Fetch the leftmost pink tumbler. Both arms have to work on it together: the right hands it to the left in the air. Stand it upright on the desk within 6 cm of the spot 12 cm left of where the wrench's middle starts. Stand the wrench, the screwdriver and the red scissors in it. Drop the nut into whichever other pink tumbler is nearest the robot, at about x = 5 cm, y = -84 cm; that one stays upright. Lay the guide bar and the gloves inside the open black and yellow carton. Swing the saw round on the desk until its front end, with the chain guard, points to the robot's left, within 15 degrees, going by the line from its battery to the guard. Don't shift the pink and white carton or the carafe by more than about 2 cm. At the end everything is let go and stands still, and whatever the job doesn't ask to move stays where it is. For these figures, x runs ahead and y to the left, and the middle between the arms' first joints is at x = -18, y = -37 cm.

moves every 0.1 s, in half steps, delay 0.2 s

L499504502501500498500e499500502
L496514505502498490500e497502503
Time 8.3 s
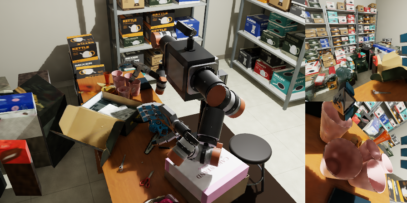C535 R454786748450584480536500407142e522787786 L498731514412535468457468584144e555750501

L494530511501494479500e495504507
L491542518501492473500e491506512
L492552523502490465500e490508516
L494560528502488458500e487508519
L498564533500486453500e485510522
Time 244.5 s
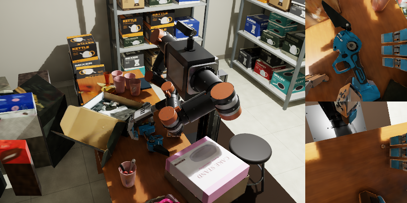C535 R547820641498597524550480584111e499782743 L491796602539591487423525441079e530740539

hold
hold
R500502500
R500504500
R499502502
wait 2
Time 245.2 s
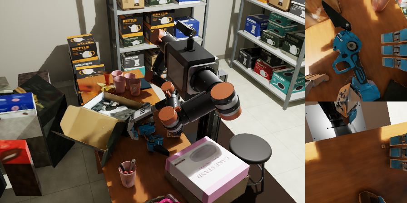C535 R547820641498597524550480584111e499782743 L491796602539591487423525441079e530740539

hold
R500502500
R500504500
hold
hold
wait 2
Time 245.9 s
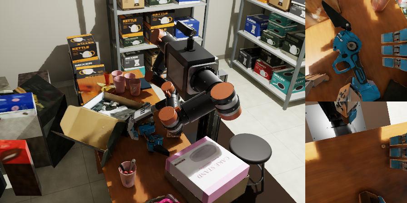C535 R547820641498597523550481585110e499782744 L491796602539591487423525441079e530740539

R502502501
R502504501
R500504500
hold
R499504502
R499504502
R502504501
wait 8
R499500502
R499496502
R502498511500502500500
R501500522
R501502526
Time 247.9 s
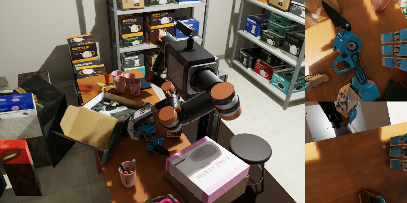C535 R546820641498597524550480584111e499782744 L491796602539591487423525441079e530740539

R500502528498502499500
R500502528
R501502520
R501502520500502500500e514510524
R501502526e518512532
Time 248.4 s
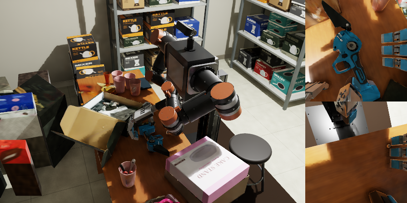C535 R547820648499597523551481584112e499784751 L491796602539591487423525441079e530740539

R503502527498502499500
R501500526
R501502520
R501502520500502500500
R501500526
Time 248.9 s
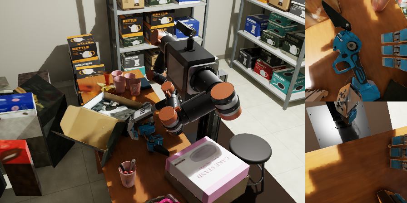C535 R547820655499598522553482583112e502786759 L491796602539591487423525441079e530740539

R500502528498502499500
R501502526e522508540
R502502518e523506530
R501502520
R501500526500502500500
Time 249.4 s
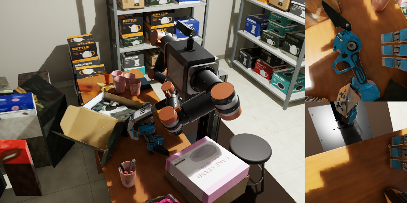C535 R547821661499598521554483583113e504787766 L491796602539591487423525441079e530740539

R501502526
R502502524498502499500
R499502519e524502534
R500502517e527502531
R502500518
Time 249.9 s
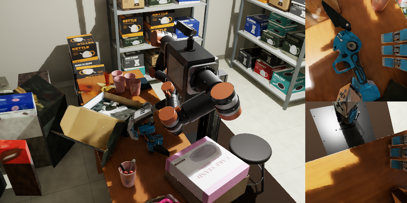C535 R547821667499598520555484582113e507788774 L491796602539591487423525441079e530740539

R500500517500502500500
R501502515
R502502513
R500500511e523498523
R501500509500502500500e528498523
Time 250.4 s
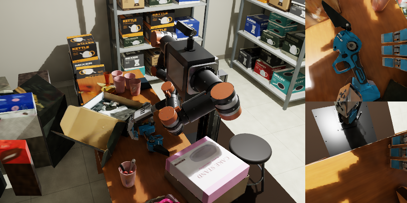C535 R547821671499598519556484581113e511788780 L491796602539591487423525441079e530740539

R501500509
R499502508
R499502508
R502500507e521496518
R502500507e527496520
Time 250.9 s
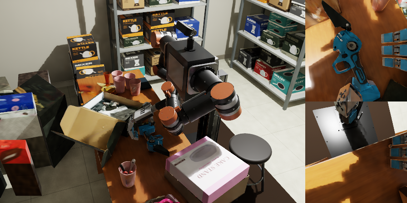C535 R547821674500598519557484581113e514787784 L491796602539591487423525441079e530740539

R502500507
R500500506498502499500
R499500504
R499502504
Re519498511
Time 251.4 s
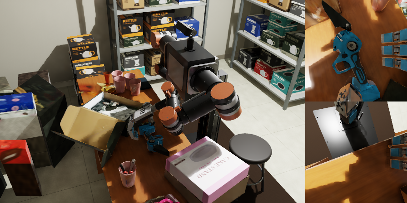C535 R547821675500598519557485581113e518786788 L491796602539591487423525441079e530740539

R501500504e525496513
R502500505
R501500504
R501500504
R501500504e519496511
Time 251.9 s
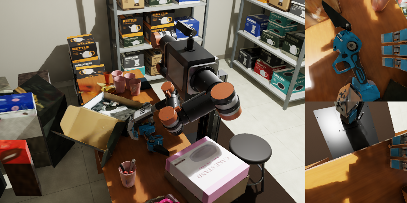C535 R547821676500598519557485581113e521786790 L491796602539591487423525441079e530740539

R501500504e525494513
R501500504
hold
hold
Re509498505
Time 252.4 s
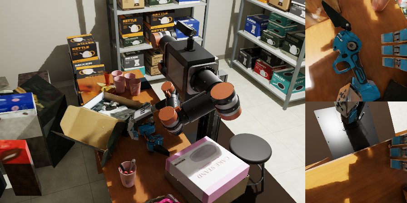C535 R547821677500598519557485581113e524785792 L491796602539591487423525441079e530740539

Re509498505
hold
hold
hold
hold
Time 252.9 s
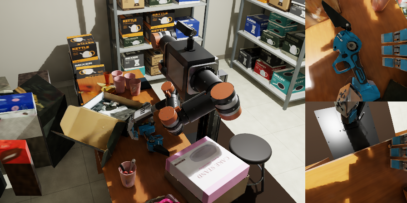C535 R547821678500598519557485581113e525785792 L491796602539591487423525441079e530740539

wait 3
R500498494
R501498485
R500488483
R500480483
R498486476491512507481e559494500
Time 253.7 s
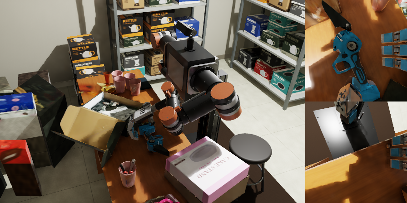C535 R547821676500598519557485580113e527785791 L491796602539591487423525441079e530740539

R493494472482524515481e591484512
R496502477484528513484
R493500474484526515483
R491498471481524517481
R491500471483526517484
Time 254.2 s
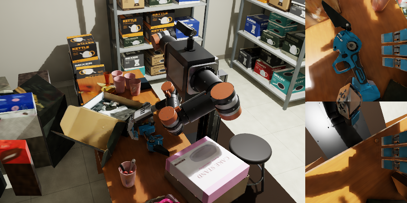C535 R546818669493599507572500570075e537784788 L491796602539591487423525441079e530740539

R493504472483524517488
R493512474484522515492
R491514473486522514492
R489516472484522513495
R491520473484520513494
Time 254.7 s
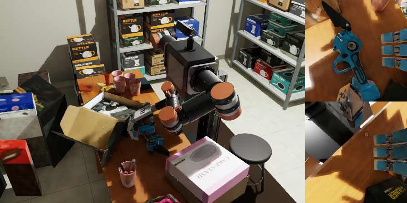C535 R543820661478597494585522548044e541786777 L491796602539591487423525441079e530740539

R491520473486520514495
R495510483493510508500
R501496492
hold
hold
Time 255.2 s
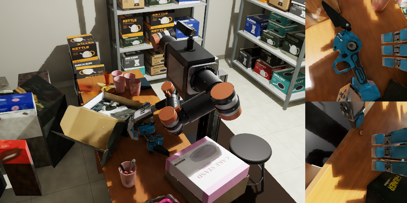C535 R541824656467594488588535532035e546785762 L491796602539591487423525441079e530740539

R500502500
R500506500
R501508498
R501506498
R501504498
R500506500
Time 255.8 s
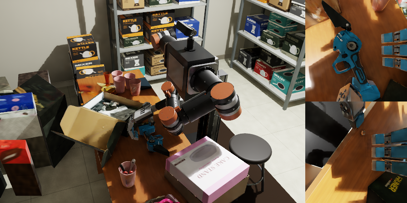C535 R541825656467594488588535532035e546785761 L491796602539591487423525441079e530740539

R500506500
R501504498
R501504498
R500504500
R500504500
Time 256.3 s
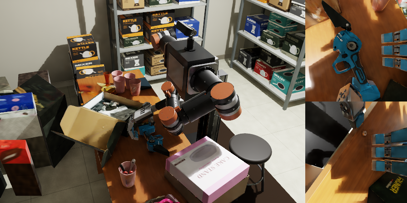C535 R541826655467594488588535532035e547785760 L491796602539591487423525441079e530740539

R500504500
R500504500
R500506500
R500506500
R500504500
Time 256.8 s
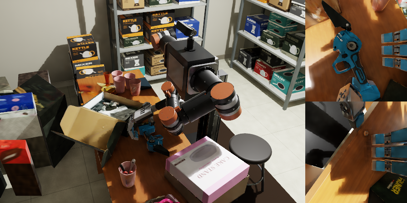C535 R541827655467594488588535532035e547784760 L491796602539591487423525441079e530740539

hold
hold
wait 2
R498502499
R498504499
hold
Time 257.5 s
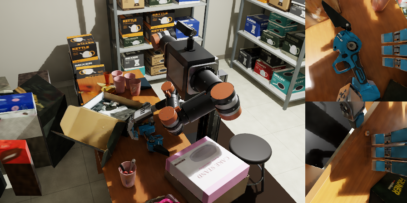C535 R541828655467594488588535532035e547784759 L491796602539591487423525441079e530740539

hold
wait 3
R500504500
hold
hold
hold
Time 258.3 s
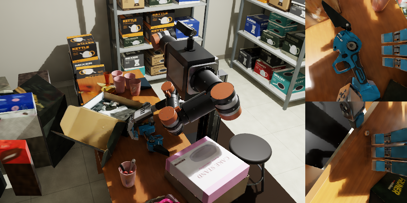C535 R541828655467594487588535532035e547784759 L491796602539591487423525441079e530740539

hold
hold
R500504500
R500504500
R501504503
R501504503
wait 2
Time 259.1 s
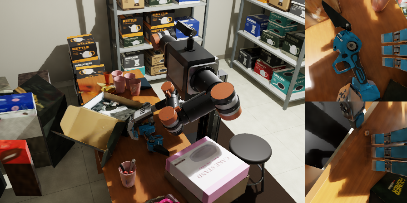C535 R541828655467593487588536532035e547784758 L491796602539591487423525441079e530740539

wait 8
R500504500
R500506500
R500506500
R500506500
R500506500
R502506501
R501506503
R499506502
R500506500
R500506500
R500506500
R500506500
R502506501
R501506503
R499506502
R501500498
R499496496
R499498497501500498493
R500502500500500500493
R499504502500500500493
R500506500500500500493
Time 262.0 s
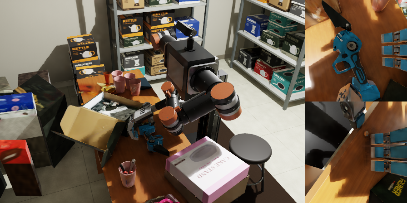C535 R541828655467594488588535532028e547784759 L491796602539591487423525441079e530740539

R500506500500500500492
R499504502500500500493
R501506503
R501506503
R499504502
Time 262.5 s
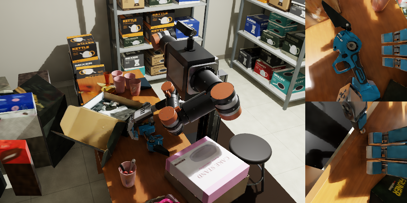C535 R541829655467594487588535532013e547784758 L491796602539591487423525441079e530740539

R499504502
R500504500
R500504500
R499504502
R499504502
R499504502
R499504502
R500504500
R500504500
R499504502
R499504502
R499504502
R501500503
R501496503
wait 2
R498504499
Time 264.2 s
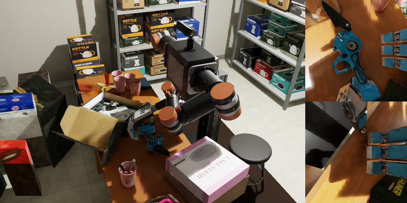C535 R541829655467594488588535532013e547784758 L491796602539591487423525441079e530740539

R498504499
R500504500
R500506500
hold
hold
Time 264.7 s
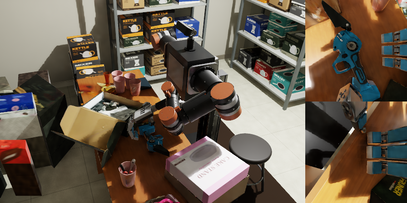C535 R541829655467594487588535532012e547784758 L491796602539591487423525441079e530740539

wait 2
R502504501500500500495
R502504501500500500495
R502504501
R500502500
hold
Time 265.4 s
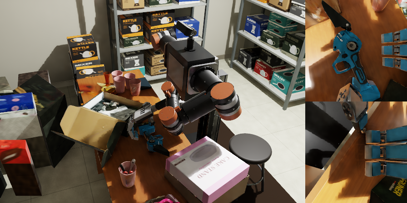C535 R541829655467594487588535532005e547784758 L491796602539591487423525441079e530740539

hold
hold
hold
R499494502
R499488502
R498486499
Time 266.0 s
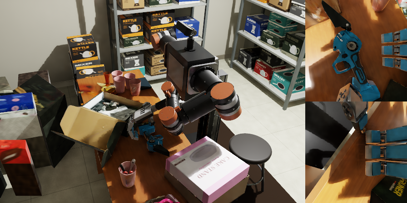C535 R541829655467594487588535532006e547784758 L491796602539591487423525441079e530740539

R496482499
R489482496
R483484494
R481484493
R485486495
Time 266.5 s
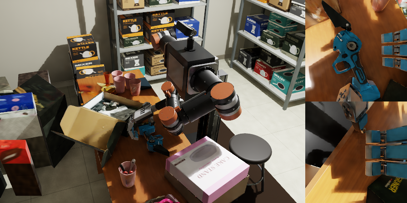C535 R539825655467594488588535532006e545785761 L491796602539591487423525441079e530740539

R492494497
hold
hold
hold
R493486502
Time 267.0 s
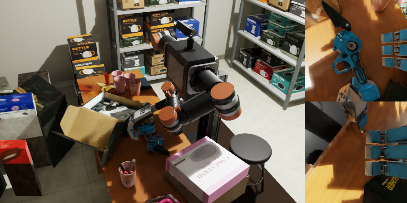C535 R537823654467594487588535532006e543786762 L491796602539591487423525441079e530740539

R486470503
R481464506
R478460507499502497500
R464468534495502496500
R448476562491502495500
R442480570491502495500
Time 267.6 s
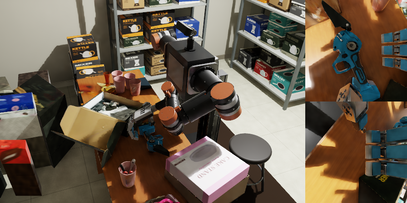C535 R532814656468594487589535531006e540786768 L491796602539591487423525441079e530740539

R444484571493502495500
R444484573493502495500
R444484573493502495500
R443486575494502498500
R443482575494502500500
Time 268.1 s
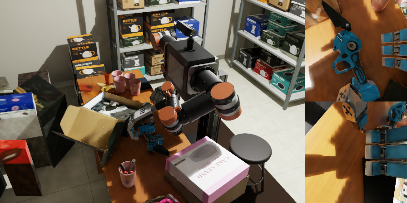C535 R517808675473594479591532527006e529785789 L491796602539591487423525441079e530740539

R444480573494502500500
R445480574496500501500
R446478572497498503500
R446476572497498503500
R446474572498498506500
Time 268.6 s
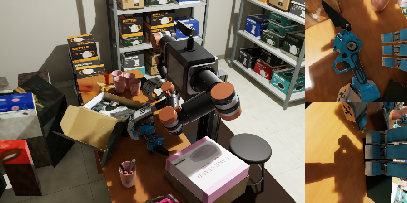C535 R501803695474593473592532524006e517776809 L491796602539591487423525441079e530740539

R446474572499498508500
R445474574502498507500
R445474574502498507500
R447476574504498506500
R447480576511496506500
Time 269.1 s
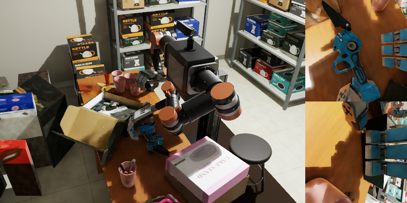C535 R487795715471591471589537525006e507758826 L491796602539591487423525441079e530740539

R447484576514496503500e498400546
R448486577517498500500e503398539
R450494580524498498500
R450498580529496498500
R457498565525496496500
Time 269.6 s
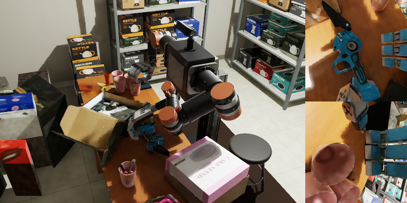C535 R473790735471594480588535533006e504733838 L491796602539591487423525441079e530740539

R464500557522498497500
R476512536515498499500
R488524517506500500500
R496514505
hold
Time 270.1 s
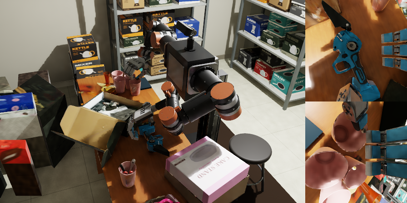C535 R464792749474596498588525541006e505714841 L491796602539591487423525441079e530740539

hold
hold
R500500500500500500522
R500498500500500500522
R500496500500500500524
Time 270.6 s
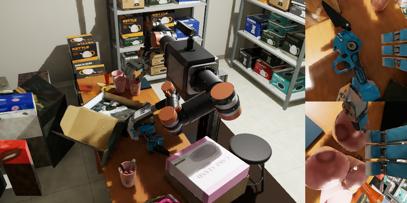C535 R463793750474596498588525540011e504715841 L491796602539591487423525441079e530740539

R500492500500500500516
R497482497500500500514
R494476493500500500509
R492476493
R492478493
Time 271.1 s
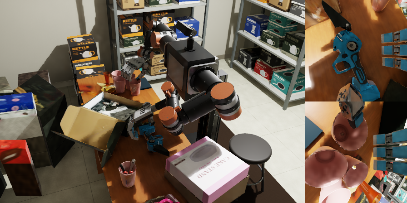C535 R463791749474597498588525540043e505713841 L491796602539591487423525441079e530740539

R491478490
R489476490
R490476488
R490478488
R490476488
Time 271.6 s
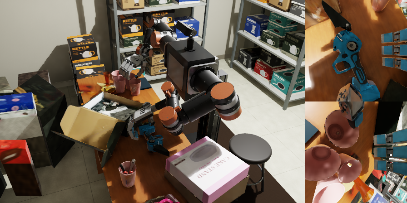C535 R461784747474597498588525540045e505709841 L491796602539591487423525441079e530740539

R491478490
R496490494
hold
hold
hold
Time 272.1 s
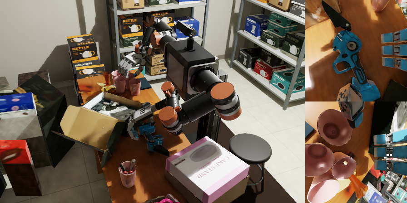C535 R459780744474596498588525540045e506707841 L491796602539591487423525441079e530740539

hold
hold
hold
hold
hold
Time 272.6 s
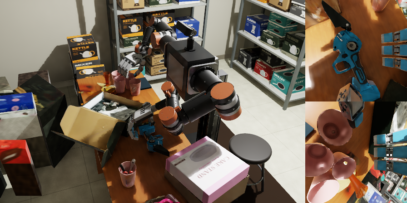C535 R459780744474596498588525540045e506707841 L491796602539591487423525441079e530740539

hold
hold
hold
hold
hold
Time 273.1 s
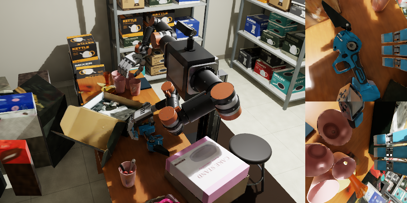C535 R459780744474596498588525540045e506707841 L491796602539591487423525441079e530740539

done
